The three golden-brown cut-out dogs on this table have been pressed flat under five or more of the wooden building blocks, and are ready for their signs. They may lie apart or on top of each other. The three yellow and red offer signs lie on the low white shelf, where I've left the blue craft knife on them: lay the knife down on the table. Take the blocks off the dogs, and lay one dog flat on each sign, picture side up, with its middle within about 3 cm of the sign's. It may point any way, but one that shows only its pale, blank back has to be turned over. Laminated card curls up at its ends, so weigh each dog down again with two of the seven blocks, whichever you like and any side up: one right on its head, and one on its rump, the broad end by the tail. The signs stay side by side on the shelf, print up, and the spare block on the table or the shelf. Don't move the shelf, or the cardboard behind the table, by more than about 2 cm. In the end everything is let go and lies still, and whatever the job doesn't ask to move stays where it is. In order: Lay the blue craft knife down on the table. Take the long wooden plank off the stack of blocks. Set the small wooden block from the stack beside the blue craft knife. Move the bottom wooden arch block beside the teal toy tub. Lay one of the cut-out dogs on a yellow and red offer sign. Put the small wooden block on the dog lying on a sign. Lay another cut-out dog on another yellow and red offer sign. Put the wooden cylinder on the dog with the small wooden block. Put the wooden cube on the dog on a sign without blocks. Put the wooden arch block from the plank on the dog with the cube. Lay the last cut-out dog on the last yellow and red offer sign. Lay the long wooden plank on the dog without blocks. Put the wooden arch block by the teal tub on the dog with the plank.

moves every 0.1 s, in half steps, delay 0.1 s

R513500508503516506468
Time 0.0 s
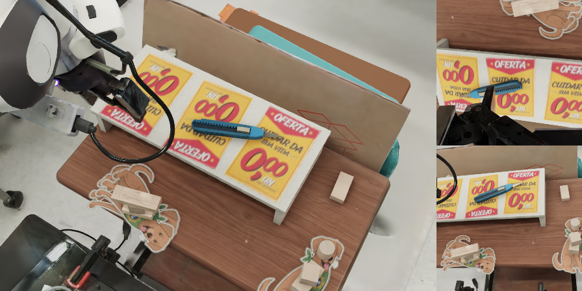C559 R461670370525596510414518547088e420567254

R525500517505530509468
R549500532506542513470
R569498549506546515479
R561498548504538516488
R566500554502538516500
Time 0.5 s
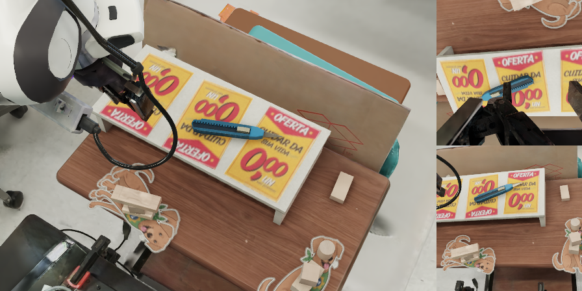C559 R469670374523597510425511565055e423567258

R566500558502540516500
R555498551500534514500
R562498554500536516500
R568500555500540516500
R559498548500536514500
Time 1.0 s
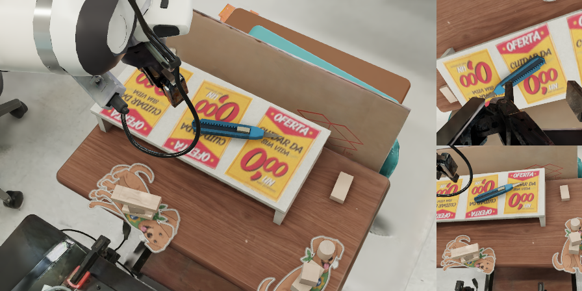C559 R481670381519598508440505580055e432569268

R564508552500538516500
R566518554498540516500
R555518549498536514500
R553536547498538514500
R551550546498540516500
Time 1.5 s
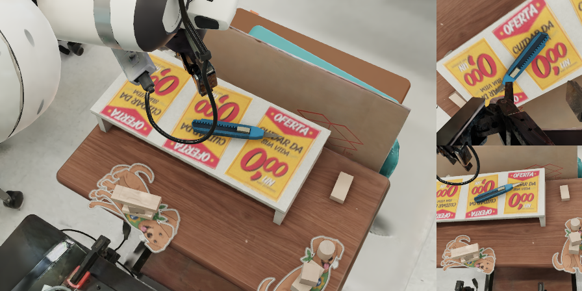C559 R492674389514599506459500591055e441573278

R539548537498536514500
R532560530498538514500
R524572525498540514500
R515562522498536512500
R509568519500536512500
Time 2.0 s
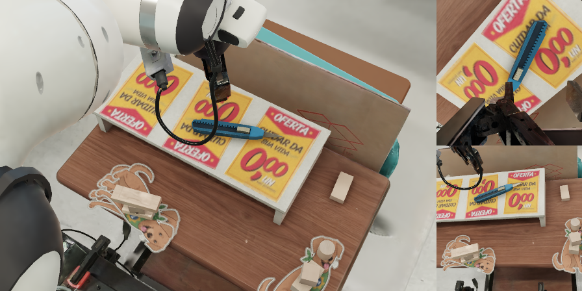C559 R498687392508600502483500598055e449579287

R505566520499536510500
R503562520501536510500
R503544520503526508500
R503536520503522506500
R502530518503520504500
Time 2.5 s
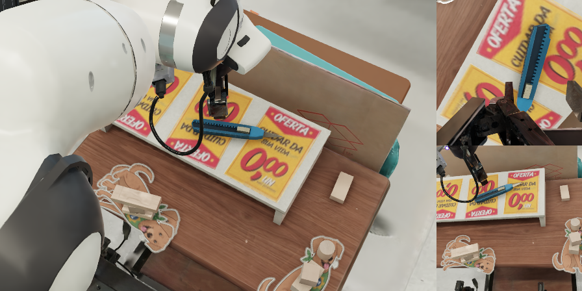C559 R499698392503600500498500600055e453583292

R500528518503520504500
R500526518503518504500
R500524518503516504500
R500520518503514504500
R500518518503512504500
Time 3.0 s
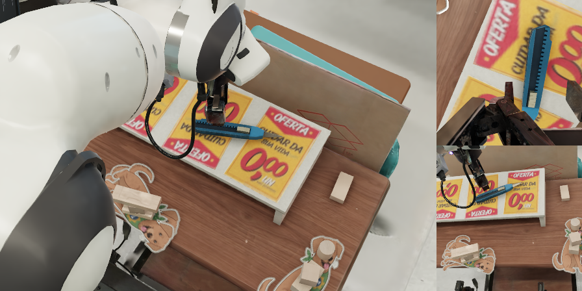C559 R498703392502600499508501600055e454585294

R500518518503512504500
R502516518501512504500
R502510518502510502500
R502506518502508502500
R500502516
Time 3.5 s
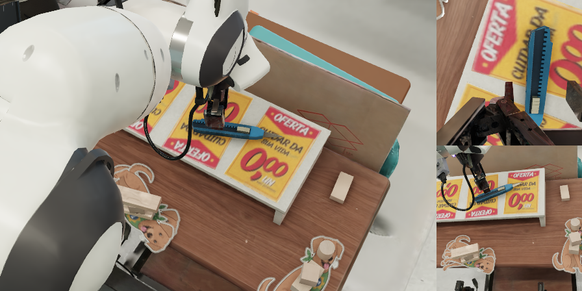C559 R499706392500600499512501599055e455586295

R500498516
R500498516
R500498516
R502500514
R501500510
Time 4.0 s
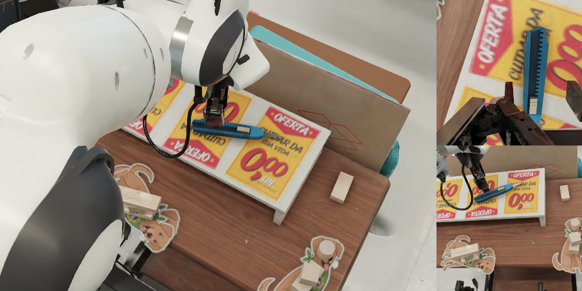C559 R498705394500600500514500599055e455586296

R501502506
hold
hold
hold
hold
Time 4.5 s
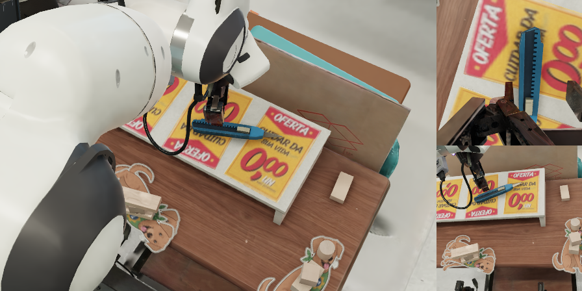C559 R499706394500600500514500599055e455587297

hold
R519514491
R535528487
R539534487
R531542492
R520542495500498500500
R510540499
